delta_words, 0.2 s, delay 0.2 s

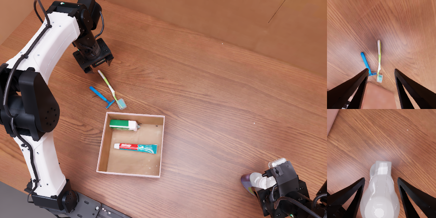R 283 641 1, -16 91 39, 93 1 36, 67. L -217 663 385, 3 100 0, 83 -2 56, 54. Camera 760, 0 94 33, 100 0 0

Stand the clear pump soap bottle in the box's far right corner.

R right 0 open 1 L left 9 down 5 near 1 tipnear 1 ccw 2 tipleft 1 open 1
